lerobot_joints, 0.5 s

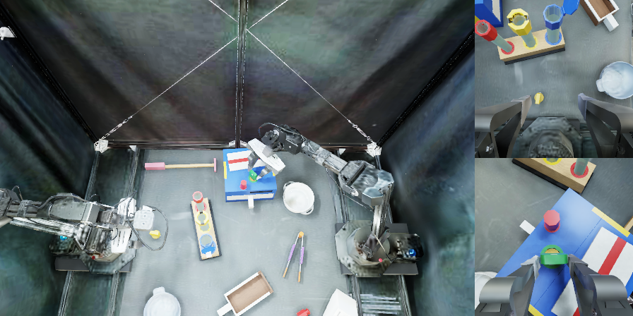R joints -43 21 -8 26 75 88, 246 -63 152, -27 30 -91, 73 68 1, 34. L joints -6 -48 35 3 78 -7, -7 283 268, 0 -41 -91, -100 0 0, 58. Camera -223 13 1228, 44 -1 -90, 1 -100 2
{"right_j1.pos": -43.5, "right_j2.pos": 21.4, "right_j3.pos": -7.8, "right_j4.pos": 25.5, "right_j5.pos": 75.0, "right_j6.pos": 87.9, "right_grip.pos": 55, "left_j1.pos": -5.7, "left_j2.pos": -47.8, "left_j3.pos": 35.5, "left_j4.pos": 2.7, "left_j5.pos": 78.3, "left_j6.pos": -6.7, "left_grip.pos": 95}

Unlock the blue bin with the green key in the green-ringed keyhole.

{"right_j1.pos": -41.6, "right_j2.pos": 13.6, "right_j3.pos": 4.0, "right_j4.pos": 24.1, "right_j5.pos": 60.7, "right_j6.pos": 110.2, "right_grip.pos": 0, "left_j1.pos": -5.7, "left_j2.pos": -47.8, "left_j3.pos": 35.5, "left_j4.pos": 2.7, "left_j5.pos": 78.3, "left_j6.pos": -6.7, "left_grip.pos": 96}
